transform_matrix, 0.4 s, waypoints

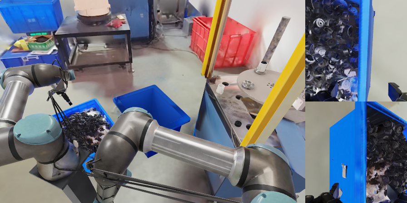R 234 415 257, 38 59 -71, 39 59 71, 87. L 536 905 272, -1 -39 -92, 48 81 -34, 88. Camera -193 -134 1236, 69 29 -66, 38 -92 0
right matrix: -0.839 0.389 0.381 0.234 0.544 0.592 0.594 0.415 0.005 0.706 -0.708 0.257; gripper: 0.087
left matrix: -0.877 0.481 -0.008 0.536 0.446 0.806 -0.389 0.905 -0.181 -0.344 -0.921 0.272; gripper: 0.088

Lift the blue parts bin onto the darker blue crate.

left matrix: -0.888 0.458 -0.035 0.536 0.424 0.788 -0.447 0.901 -0.177 -0.412 -0.894 0.244
